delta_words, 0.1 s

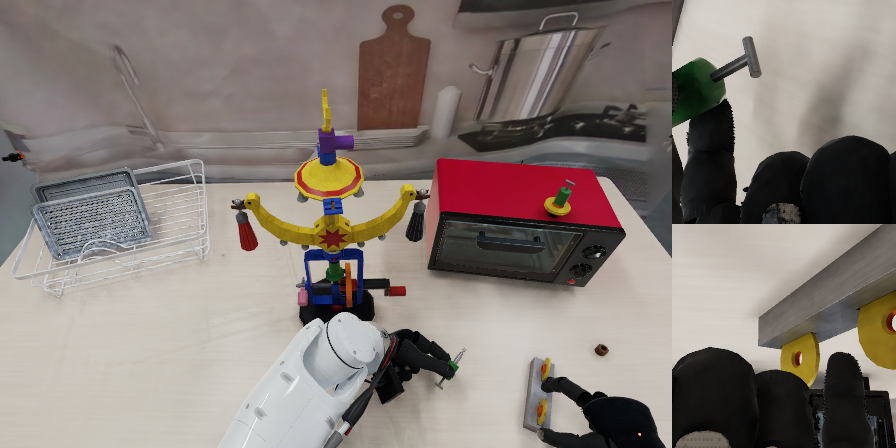R 330 655 187, -62 73 28, -40 0 -91, 56, tips -26 -119 198, -17 -196 197, -4 -127 90, 6 -125 86, 10 -127 69. L 174 640 260, 91 8 -40, 14 85 50, 14, tips -18 147 187, -15 162 177, -11 134 94, -1 132 80, 10 126 67. Camera 697, -2 72 69, 100 3 0

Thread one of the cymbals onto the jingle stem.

R down 5 away 2 tipaway 0 open 2t500500500i500500500m500500500r500500500 L right 0 tipaway 0 close 14t500500500i500500500r500500500
